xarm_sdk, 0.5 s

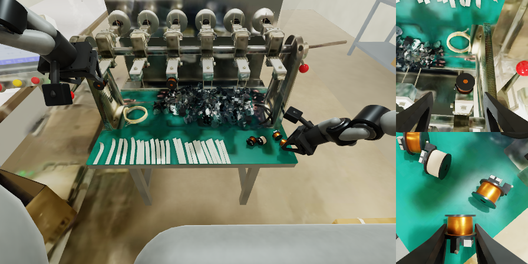R 495 -237 24, 36 44 -82, 78 -63 0, 29. L 499 335 280, 48 -4 -88, -2 100 -5, 54. Base. Camera 62 61 534, 70 1 -71, 0 -100 -1
right.set_servo_cartesian([494.6, -236.8, 23.8, 180.0, -34.7, 51.2])
right.set_gripper_position(271)
left.set_servo_cartesian([499.1, 335.2, 279.7, -176.5, 28.7, -177.1])
left.set_gripper_position(507)
base.move(0.0, 0.0, 0.0)

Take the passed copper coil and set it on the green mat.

right.set_servo_cartesian([494.5, -237.8, 18.5, 180.0, -34.7, 51.1])
right.set_gripper_position(0)
left.set_servo_cartesian([506.4, 344.1, 284.5, -179.2, 30.4, -178.2])
left.set_gripper_position(511)
